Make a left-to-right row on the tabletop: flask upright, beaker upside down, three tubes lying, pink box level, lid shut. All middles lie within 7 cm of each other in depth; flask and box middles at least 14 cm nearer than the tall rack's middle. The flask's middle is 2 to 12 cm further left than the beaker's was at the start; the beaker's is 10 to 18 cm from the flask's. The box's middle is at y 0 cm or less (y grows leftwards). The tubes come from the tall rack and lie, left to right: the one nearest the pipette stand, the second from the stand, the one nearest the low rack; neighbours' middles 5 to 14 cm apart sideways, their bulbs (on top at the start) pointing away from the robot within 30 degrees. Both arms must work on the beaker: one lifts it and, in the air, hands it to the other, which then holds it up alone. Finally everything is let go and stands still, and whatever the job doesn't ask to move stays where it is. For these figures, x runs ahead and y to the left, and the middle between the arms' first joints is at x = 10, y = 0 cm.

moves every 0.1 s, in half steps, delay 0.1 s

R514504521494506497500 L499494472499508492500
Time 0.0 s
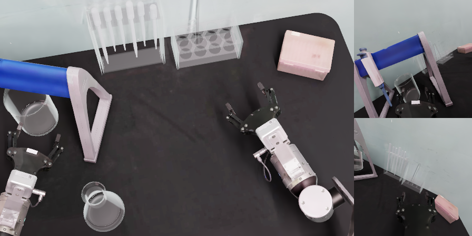C566 R538723362455507589583467545071e600699234 L431727343515511598592534482071e411699201

R530510543486514495500 L497486442497516486500
R523500534492510495500 L492492455497510492500
R521496534492510495500 L496494453497510492500
R530508543486514495500 L506488438497516486500
R535504554486516495500 L501488424495518485500
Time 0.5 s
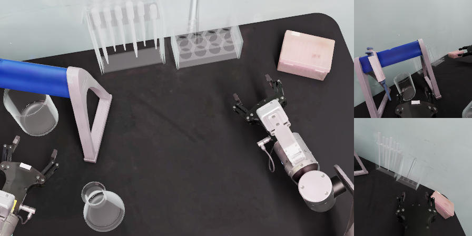C566 R543725370463518591585467541071e599699238 L431724332526511596593524472071e406695193

R523498534494510497500 L501496452497512492500
R521498534492510497500 L514496457496508496500
R528508543486512495500 L531492447497510492500
R533502553487514493500 L538492433495514489500
R521498534492510495500 L524498456497508494500
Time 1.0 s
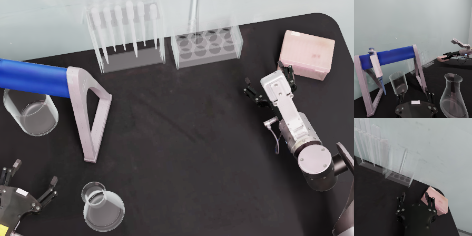C566 R551727380475529592588467535071e595697245 L435721318538511592591514461071e401688183

R519500534492510497500 L528498458496506496500
R526508543488512495500 L541494450497508494500
R533504551487514493500 L550492440495510491500
R519498536490510495500 L532496461496506496500
R517500534492510497500 L530496463496506496500
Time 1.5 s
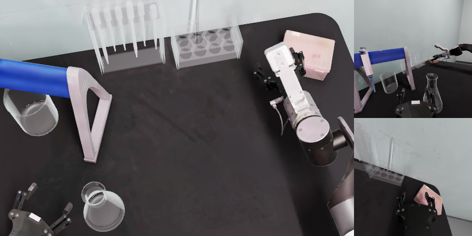C566 R558729390486539591589466529071e591694254 L444720307545512589589508454071e399683175

R521506536490510495500 L532494459496508496500
R525504536490510495500 L534496457497508494500
R519498532492508497500 L527498464496506496500
R512500523494506497500 L523498472498504496500
R508500519494506497500 L516496479498504498500
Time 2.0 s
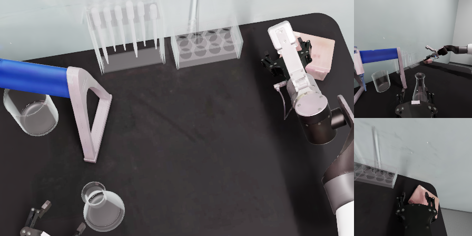C566 R563731397494547588590465524071e585689262 L451719298550512586586503449071e397679171

R507502515494506497500 L514498483
R507500515 L511498485498502498500
R507500513498502498500 L511500485
R507500511496502498500 L509498487498502498500
R505498513496504500500 L509498487
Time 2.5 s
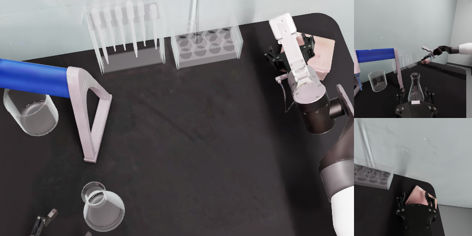C566 R565731400499550587591464522071e582686266 L455718294552512585585501448071e397677170

R505500513 L509498487500502498500
R503500508 L507498491
L504500496
hold
R496498500
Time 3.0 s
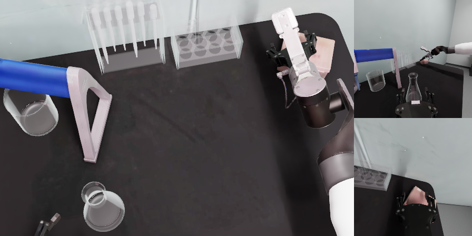C566 R567732402500551586591464521071e580684268 L456718292553512584585500447071e397676169

hold
hold
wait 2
R500518500 L508502519
R502534500 L517504538
R502534500 L523504550
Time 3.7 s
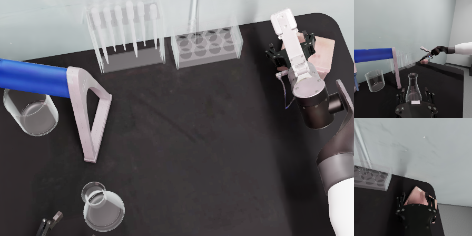C566 R566735402500551586591464521071e580684268 L458719295553512584585500447071e398679171

R500522500 L524502548
R500510502 L515500532
R500508502 L512500525
R500508502 L512504523
R498510502 L512502523
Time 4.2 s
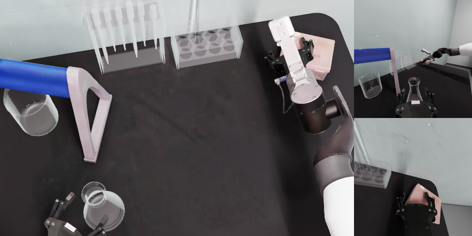C566 R567738402500551586591464521071e578684269 L462719303553512584585500447071e401686176

R498506502 L508502517
R500506500 L507502513
R500506498 L507504513
R500506498 L507504513
R500506498 L509502513
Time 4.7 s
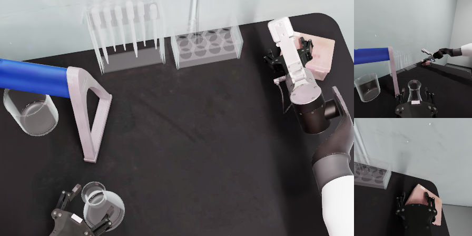C566 R566739403500550586591464521071e577684269 L464720307553512584585500447071e403690179

R500504498 L509502513
R500504498 L503502508
R500506498 L500502504
R500506498
R500504498 L500502500498500500460
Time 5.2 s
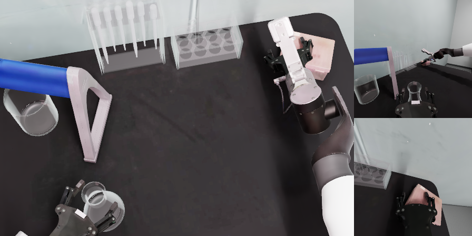C566 R566739403500550586591464521071e577684269 L465720308553512584585500447071e404691180

R500504496 L500502500498500500460
R500506496 L500500500500500500460
R500506498 L500498502500500500460
R502506498 L500500502500500500465
R502506498 L500500500500500500465
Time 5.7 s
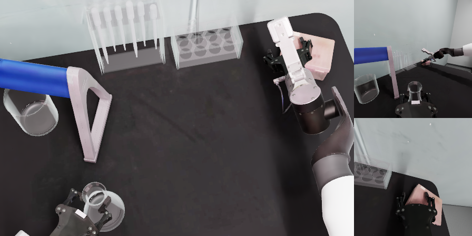C566 R566739403500550586591464521071e577684269 L465720309553512584585500447036e404691181

R502504498 L498498500500500500465
R502504498
R502506498
R502506498
R502504498
R500504496
R500506496
R502506498
R504506498
R504506498
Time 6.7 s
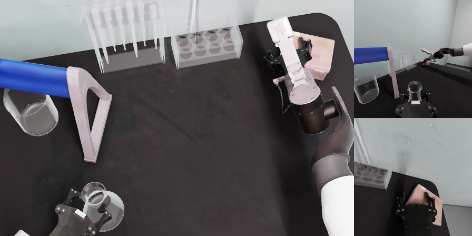C566 R566739403500550586591464521071e577684269 L465720309553513584585500447036e404691181

R502506498
R502506498
R502506496
R502506496
R502506496
R502506498
R504506498
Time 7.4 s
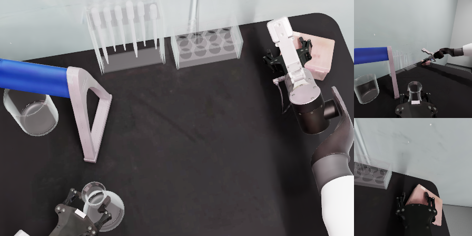C566 R566739403500550586591464521071e577684269 L465720309553512584585500447036e404691181

R504504498
R502506496
R502506496
R504506496
R504506498
R504506498
R504506498
R502506496
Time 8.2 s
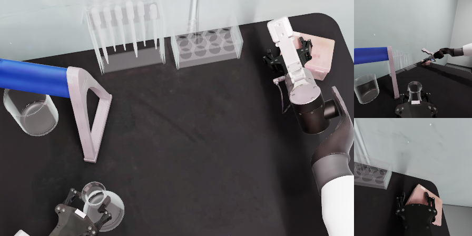C566 R566739403500550586591464521071e577684269 L465720309553512584585500447036e404691181

R502506496
R503510492 L498476500
R503514488 L496450502
R504514482 L465456505502488500490
R506512476 L437478506502476500490
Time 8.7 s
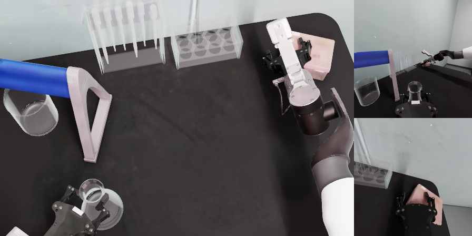C566 R566739402500550587591464521071e577685268 L464714309552512585585499448036e403689180

R508512479 L442496503500478502490
R508514481 L443496505500480500490
R506514478 L433498506500476500490
R506514478 L433500506500476500490
R506512476 L435500506500476500490
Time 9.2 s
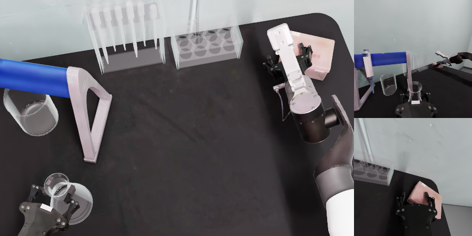C566 R566739398499550587591464521071e581688264 L448712310533512594594500466036e402687175

R508512477 L429498507500474500490
R508514479 L435498506500476500490
R506514478 L435498504500476500490
R506512476 L429500505500474500490
R506512478 L433500506500476500490
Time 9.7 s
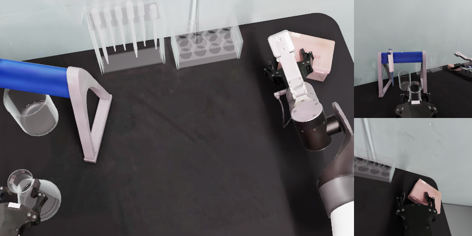C566 R566739394499550587591464521071e584691261 L431712312512512599599500488036e403686172

R506514478 L433502506498476500490
R506514478 L427502505498474500490
R508512479 L431500506500476500490
R508512475 L439510506500478500490
R507514472 L441520506500478500490
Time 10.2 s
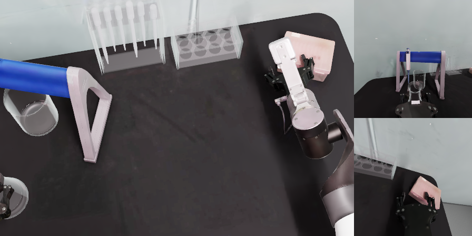C566 R566739390499550587591464521071e587693257 L414712313491512599600500509036e406688171

R507514471 L463530505500486500490
R507512471 L488534503
R509512471 L500532502
R507508472 L500526502
R506500476 L500512502
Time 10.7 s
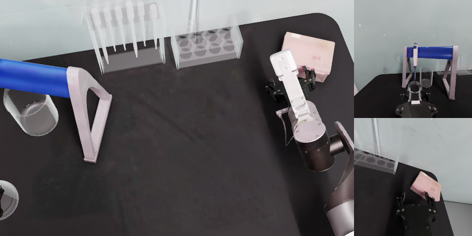C566 R566740383500551586591464522071e590696251 L408720314484513598599500517036e409692172

R504502476
R506502476 L502498502502500500525
R504502474 L502498502502500500525
R506502474 L500500502500500502522
R506502476 L500504502498500502506
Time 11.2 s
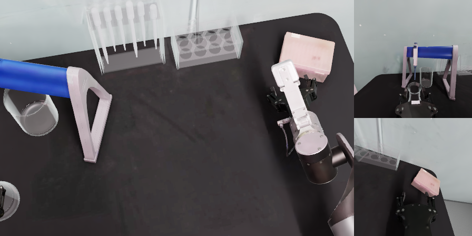C566 R567740378500551586591464522071e593697246 L408720314484512598599499517056e409692173

R506502476 L500504502
R506500476
R504500476 L500504500
R506500480 L500504500
R505502484
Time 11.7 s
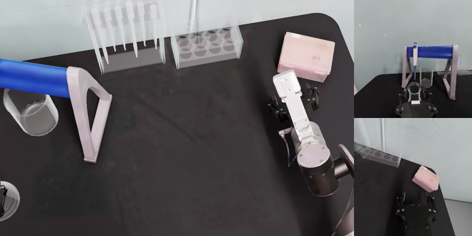C566 R567740372499551586591464522071e596699241 L408720314484512598599500517059e409692173

R505502486
R505502484
R505500484
R505500490
R504500496
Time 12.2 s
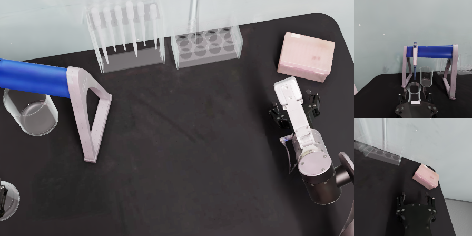C566 R567741369500551586591464522071e597699239 L408720314484512598599500517059e409692173

R504500498
R504500498
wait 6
R499476510 L500474500
R498450518 L500448500
R498432546500504500500 L513430509498506500500
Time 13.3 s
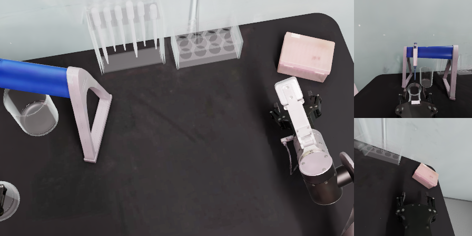C566 R568737369500552585591464521071e596698241 L408715314483513598599500517059e407691173

R500436568500508502500 L526430519494512499500
R500458580499510506500 L535452529490516499491
R501482578497512508500 L541476536488520499491
R503494573495512506500 L543492534488520499493
R501492574497512506500 L542498540488518501490
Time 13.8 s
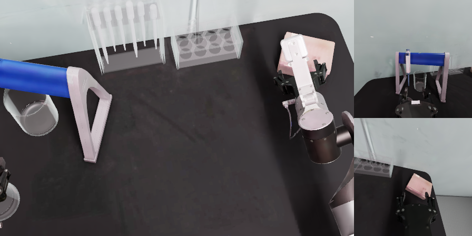C566 R570730384506554584593467514071e590694253 L415707320496522597600500505051e403688178

R503490579497512506500 L548504547486518501491
R499490570497510506500 L544502544488516499494
R499488552500506504500 L538506544492510499489
R499490536500504502500 L532514541494506499490
R497494528498504502500 L529516535494504497493
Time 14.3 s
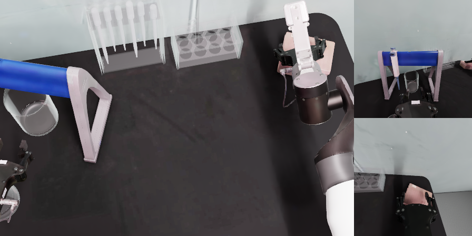C566 R572730400512557581596471506071e579685268 L426711331507533594600501492035e402690191

R496494524 L523512528
R494492520 L518508522498502500500
R497494510 L514510517498502500495
R493496505 L513508515498500500495
R494498503 L513508513
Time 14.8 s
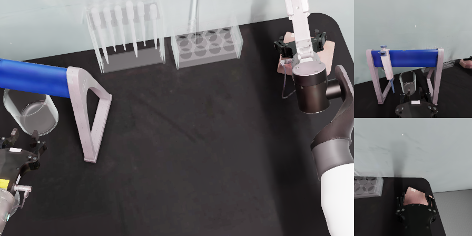C566 R572729403513558581596472505071e575681272 L429713336508536593600501491031e404693197

R494496503 L511504513
R494494503 L509506513498500500500
R496496502 L511506511
R496496502 L509504509
R496496502 L506502505
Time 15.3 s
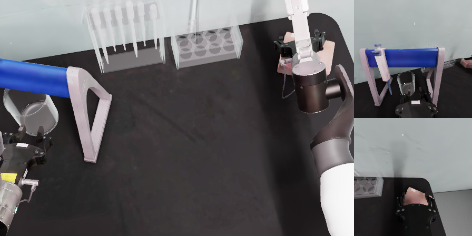C566 R571729403512558581596472505071e575681272 L431715339508537593600501491029e406694202

hold
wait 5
R498516500 L502504524488500501500
R498532500 L501508550478500502500
R496538500 L503498571476500502500
R496530502 L503498575474500502500
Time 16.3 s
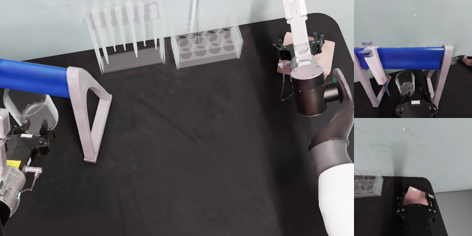C566 R571733403512558581596472505071e574680272 L432718345508547588600501491029e408694210

R496522502 L506500565480500500500
R498520502 L503504553488500501500
R496520502 L503518534494500501500
R496520502 L502522526
R496514500 L504526522
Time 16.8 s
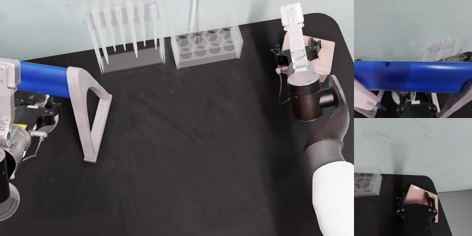C566 R571738404512556582596472505071e571679273 L432721358507559581600500491029e413691227

R496512496 L504526522
R503512484498504502500 L503516512
R510512475498506502500 L502504504
R519514472498506500500 L500498502500500498471
R523512472498506500500 L500498500500500498471
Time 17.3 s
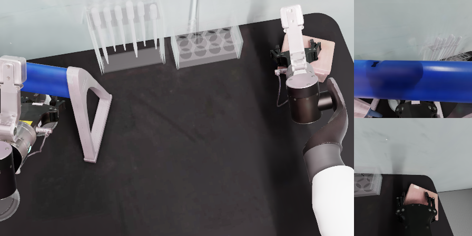C566 R572738402514556581596472503071e572681272 L433724361507559581600500491024e415691230

R523512472498508500500 L500500500500500500482
R523512470498508500500 L500500500500500500494
R519512470498508500500 L500500500500500500494
R521512472498508500500 L500500500500500500494
R519512472498508500500
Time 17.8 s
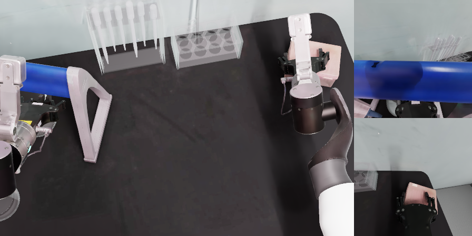C566 R576738397519556581596472497071e577688266 L433724361507559581600500491007e415691230

R521512470498508500500
R519512470498510502500
R519512470496510502500
R517512469496510500500
R515512469498510500500
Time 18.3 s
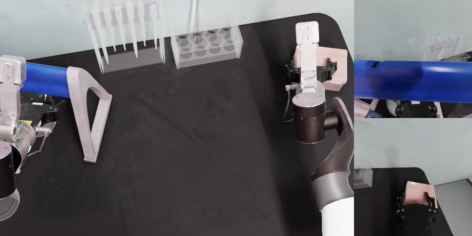C566 R580738390525557579595472490071e578693261 L433724361507559581600500491007e415691230

R513512469498512500500
R511512469498512502500
R506512478498506502500
R508512481498506502500
R510512479498506500500
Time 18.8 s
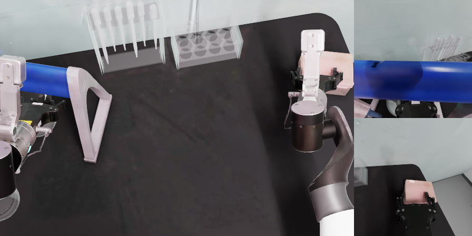C566 R583738386530556577595472483071e578696257 L433724361507559581600500491007e415691230

R508512479498506500500
R503512484
R503512484496506502500
R506512482496506502500
R508512481498506502500
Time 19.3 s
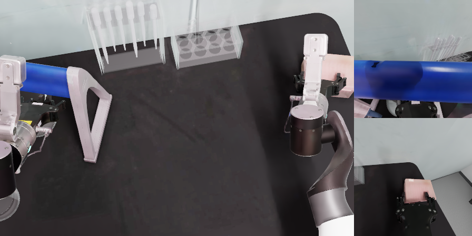C566 R584738382534556575594472479071e578697255 L433724361507559581600500491007e415691230

R508512483498506500500
R503512486
R501512492
R501512494
R501512494
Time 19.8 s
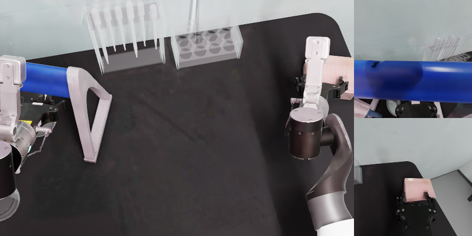C566 R585738381536556575593472476071e578698254 L433724361507559581600500491007e415691230

R501512494
R501512494
R501512494
R501512494
R499486494
R496462496
R506450523503496510492
R516450548506492519492
R534466562508490521484
R536482570508488525488
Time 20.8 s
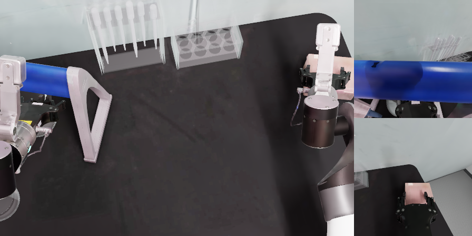C566 R586732385527559576596480481063e580695257 L433724361507559581600500491007e415691230

R532492549504492516493
R530492549505494515489
R523500558506490521490
R528512549505494515493
R521520532504500504500
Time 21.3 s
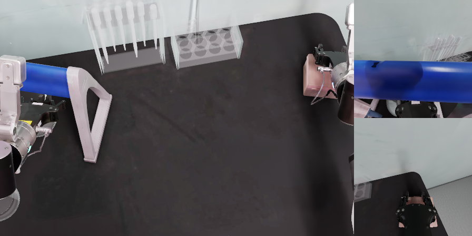C566 R592733398509559580599498490045e584685266 L433724361507559581600500491007e415691230

R504530518
R497530516
R497514510
R497500506
R497498492
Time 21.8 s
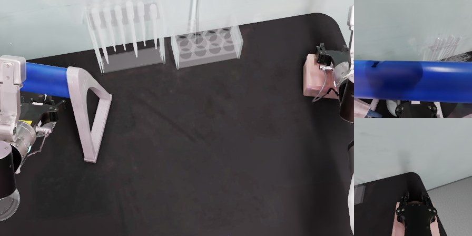C566 R594739402509559580599500489045e581679272 L433724361507559581600500491007e415691230

R496498482
R499500466
R500502456
R499504448
R497506445
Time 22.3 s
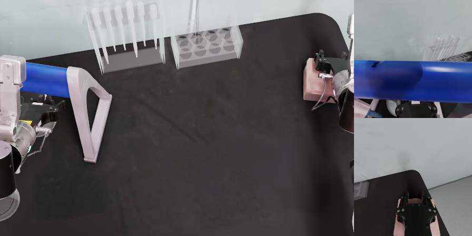C566 R592738395509558581599500489045e585687263 L433724361507559581600500491007e415691230

R497506443
R497508442
R498508440
R497508442
R495508441
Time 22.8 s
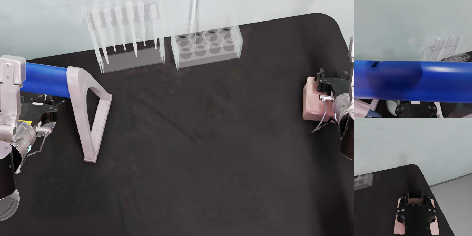C566 R591737382509558581599500489045e590697249 L433724361507559581600500491007e415691230

R495508441
R495508441
R497508443
R499508464
R499506468
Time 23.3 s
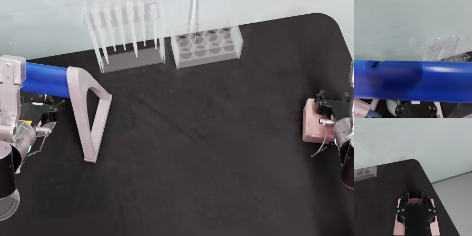C566 R589738370509558581599500490045e593702237 L433724361507559581600500491007e415691230

R499506466
R499506464
R500506474
R500506480
R500506482
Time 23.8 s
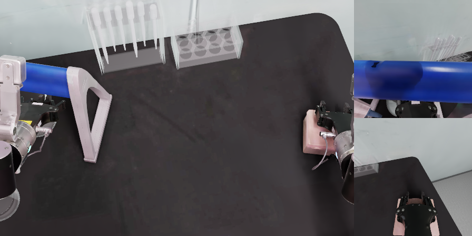C566 R589738363509558581599500490045e594703231 L433724361507559581600500491007e415691230

R498506480
R498506480
R498506482
R498508482
R497508488
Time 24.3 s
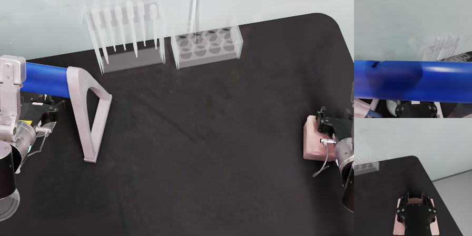C566 R589738360509558581599500489045e595704228 L433724361507559581600500491007e415691230

R499508494
R498508496
R498508496
R498508496
R498508496
R498508496
R498506496
R498476496 L499486490
R498446496 L500474482
